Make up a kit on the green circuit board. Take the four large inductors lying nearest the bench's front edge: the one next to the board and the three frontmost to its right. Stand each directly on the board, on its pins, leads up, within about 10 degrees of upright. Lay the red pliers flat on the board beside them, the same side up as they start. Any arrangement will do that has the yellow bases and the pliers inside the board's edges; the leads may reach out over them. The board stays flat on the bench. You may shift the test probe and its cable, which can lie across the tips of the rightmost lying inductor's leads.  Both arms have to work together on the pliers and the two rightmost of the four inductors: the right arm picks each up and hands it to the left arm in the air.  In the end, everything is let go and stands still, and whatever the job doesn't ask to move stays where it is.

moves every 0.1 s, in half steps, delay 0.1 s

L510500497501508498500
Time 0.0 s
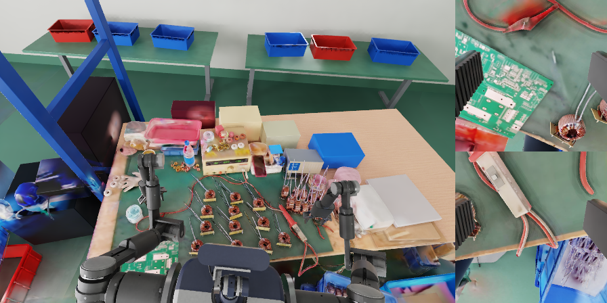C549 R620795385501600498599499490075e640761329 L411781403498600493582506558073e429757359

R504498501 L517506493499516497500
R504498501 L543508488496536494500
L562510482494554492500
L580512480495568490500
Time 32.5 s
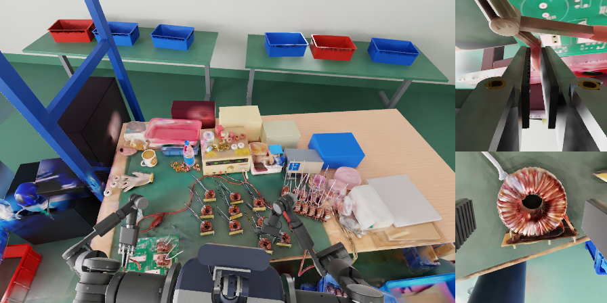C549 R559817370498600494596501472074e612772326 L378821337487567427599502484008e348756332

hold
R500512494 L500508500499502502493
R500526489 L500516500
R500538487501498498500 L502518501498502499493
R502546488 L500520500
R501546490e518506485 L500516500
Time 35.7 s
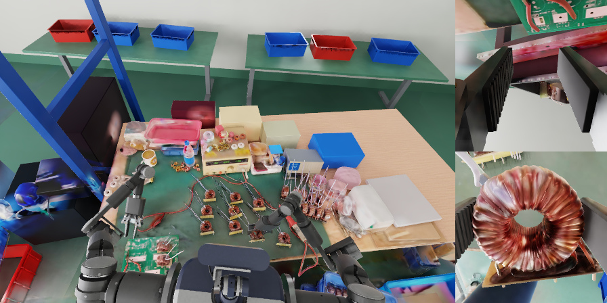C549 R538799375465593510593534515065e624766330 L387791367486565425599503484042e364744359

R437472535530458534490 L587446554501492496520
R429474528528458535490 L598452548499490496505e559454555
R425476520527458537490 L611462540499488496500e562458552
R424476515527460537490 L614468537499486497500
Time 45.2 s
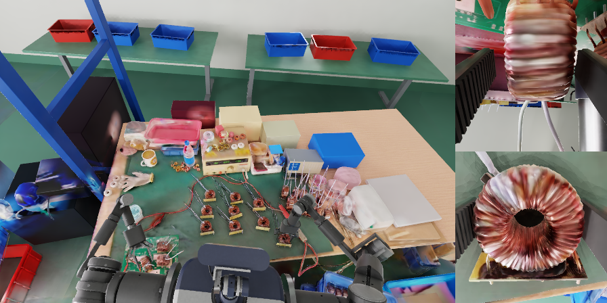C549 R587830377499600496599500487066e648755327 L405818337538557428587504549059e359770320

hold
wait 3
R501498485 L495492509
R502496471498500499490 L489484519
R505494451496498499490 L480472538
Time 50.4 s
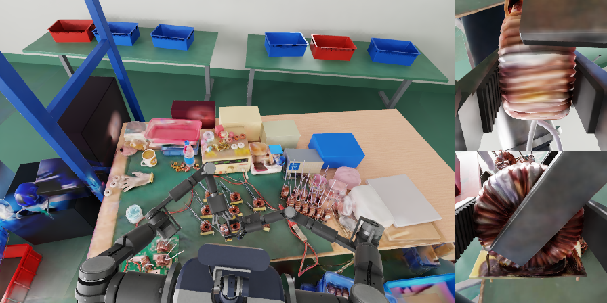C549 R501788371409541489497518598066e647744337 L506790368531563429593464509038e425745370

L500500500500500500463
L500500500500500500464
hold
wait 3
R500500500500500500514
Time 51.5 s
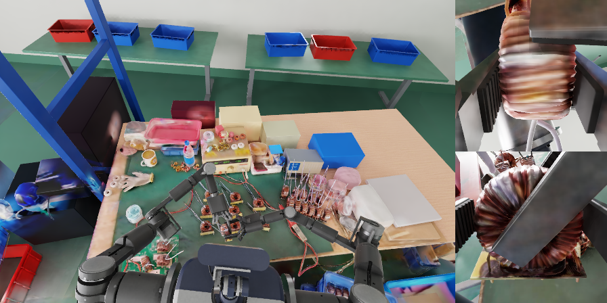C549 R501788371409540489497518598073e647744337 L506790368531563429593464509038e425745370

hold
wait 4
R512494502
R525490502
R549480507 L486500503
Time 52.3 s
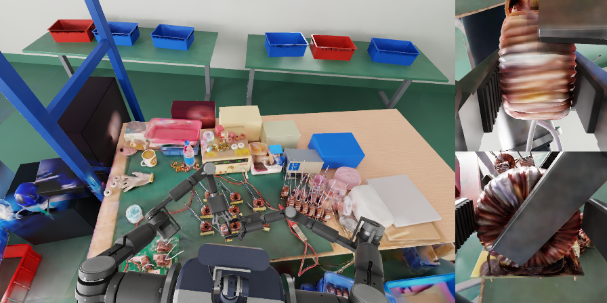C549 R503787371409540489497519598073e650743336 L506790368531563429593464509038e423745371

R565472508 L473502505501500503490e471494509
R573464505 L438506512502498505490e445498510
R573456498 L407510522505498510490
R570448489 L382512528506496513490
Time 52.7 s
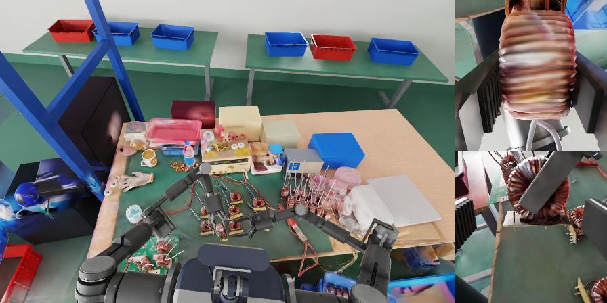C549 R517780371409540489496519598073e659738332 L495791370529565430594467508037e415745371

R564444482e553470466 L371512528506496513490
R545460486e537480473 L362512529504494512490
R530474494 L364512530504494512490e421510484
R514488497 L362512529506494513490e428508483
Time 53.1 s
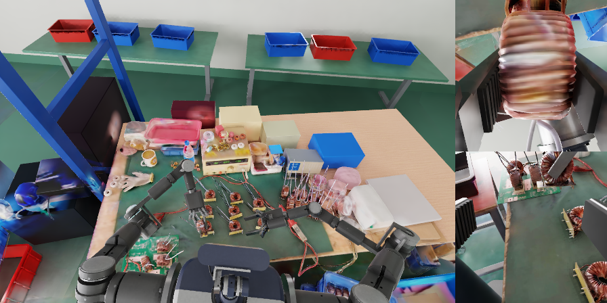C549 R526771368409540490497518598073e667733327 L467793376525570433597476510037e398746370

R504496499 L369512527506496513490
L365512526506496513490
L363510525504494512490
L362510523505494510490
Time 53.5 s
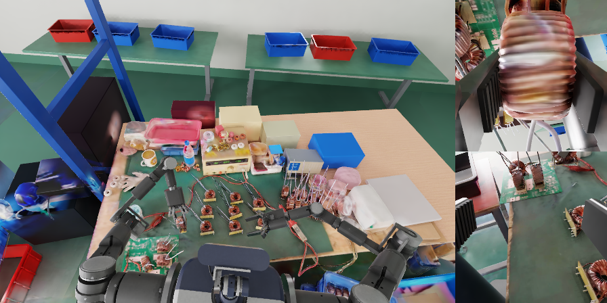C549 R527770368409540490497519598073e668733327 L440795381520575437598483512037e383745367

L363512521505496510490e436494477
L362512518505496510490e443494475
L367510514504496508490
L373512504502496507490
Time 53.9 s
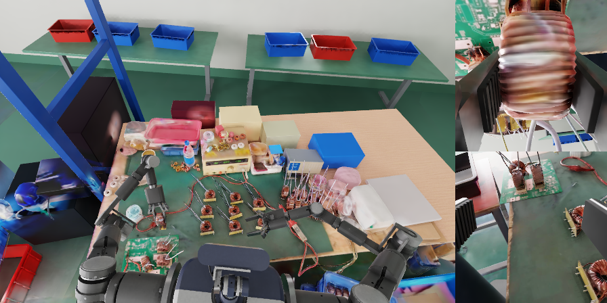C549 R527770368409540490497519598073e668733327 L413797385517578440599488512037e369743363

L382514496502496507490
L402520484502496507490
L420526474500496506490e459512460
L445532459e467526454
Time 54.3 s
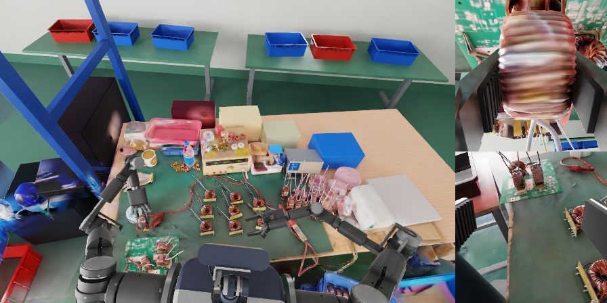C549 R527770368409540490497519598073e668732327 L392801383515579441599492515037e358743356

Re502488505 L468538448
Re502488505 L487544436
L501548426
L509546427
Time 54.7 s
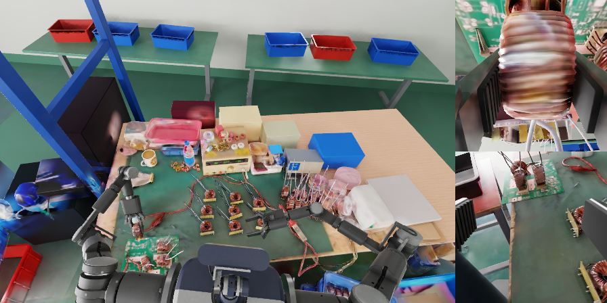C549 R526770367409540489496519598073e668731327 L389810371515580441599492515037e353749345

L512542430
L509530450
L503520467e500522470
L501508485e504516484
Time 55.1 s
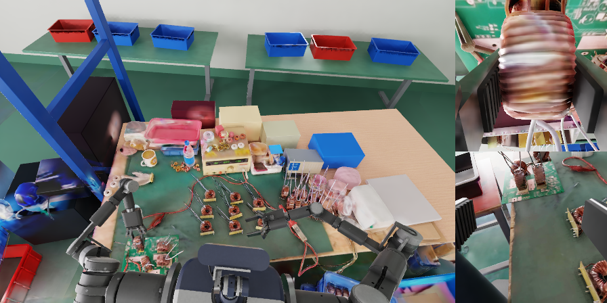C549 R526770367409540489496519598073e668731327 L391816361515579441599493515037e350754337

L503502497
hold
hold
hold
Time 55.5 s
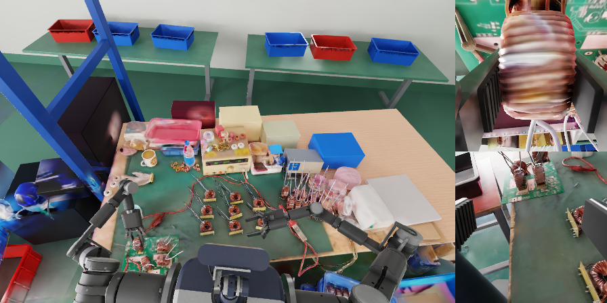C549 R526770367409540489496519598073e668731327 L391817360515579441599493515037e350755335

hold
L499510497501500503490
L499518496
L499520496
L499516497501500503490
L499512497
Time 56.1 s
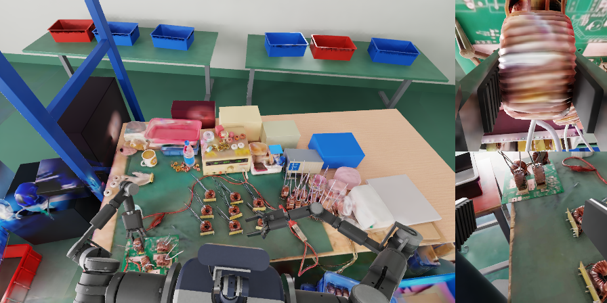C549 R526770367409540489496519598073e668731327 L390820360514580442599494516037e350756335

L501508498
L500504500500500500524
L500502500500500500524
L500500500500500500523
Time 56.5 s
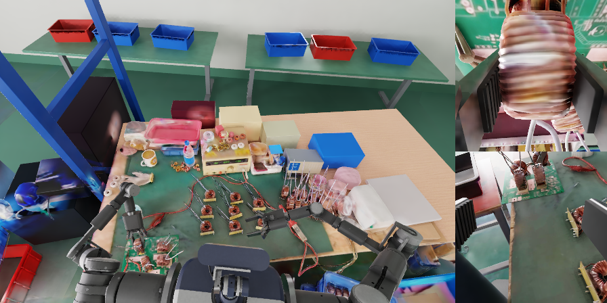C549 R526770367409540489496519598073e668731327 L391821360513580442599495516052e350756334

L500500500500500500509
hold
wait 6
L498490506
L495480513
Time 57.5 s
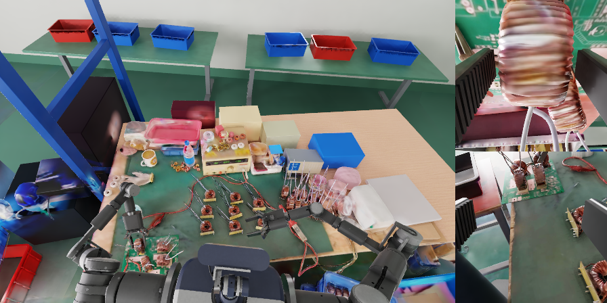C549 R526770367409540489496519598073e668731327 L390821360513580442599495515059e351756335

L494462530
L491446542
L491438550
L491436550
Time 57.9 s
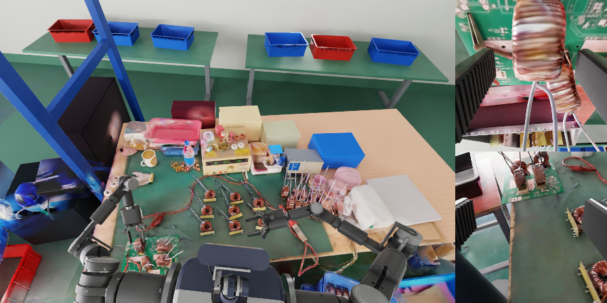C549 R526770367409540489496519598073e668731327 L388811366513580441599495515059e351752341

L492442546
L493446544
L495462532
L496474522e511492517
